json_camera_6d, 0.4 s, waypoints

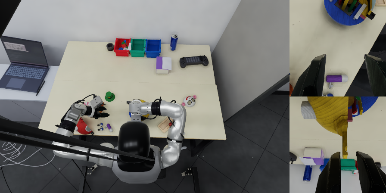R -38 42 952, 5 -5 100, -100 -1 4, 19. L -216 87 955, 68 12 72, 51 63 -59, 45. Camera 1058, -2 -47 -88
{"right": {"position": [-0.038, 0.042, 0.952], "rotation": [-0.012, 0.999, 0.053, -0.999, -0.014, 0.045], "gripper": 0.019}, "left": {"position": [-0.216, 0.087, 0.955], "rotation": [0.525, -0.770, -0.363, 0.510, 0.626, -0.590], "gripper": 0.045}}

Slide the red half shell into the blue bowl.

{"right": {"position": [-0.038, 0.042, 0.952], "rotation": [-0.012, 0.999, 0.052, -0.999, -0.014, 0.044], "gripper": 0.018}, "left": {"position": [-0.383, 0.135, 0.950], "rotation": [0.661, -0.740, -0.124, 0.643, 0.644, -0.414], "gripper": 0.044}}
